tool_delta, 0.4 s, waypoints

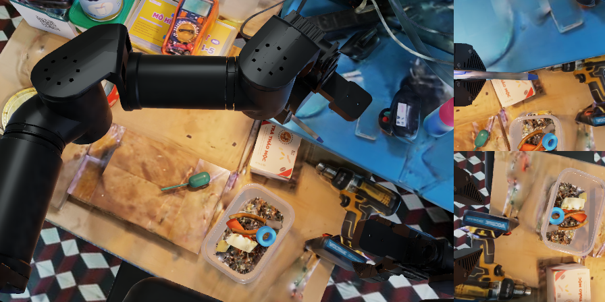R 269 922 39, -23 97 8, 35 0 94, 62. L 117 850 295, 0 100 0, -65 0 -76, 10. Camera 1108, 0 97 25, 100 0 0

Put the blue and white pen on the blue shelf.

R500500500500500500501 L482459533500500494493
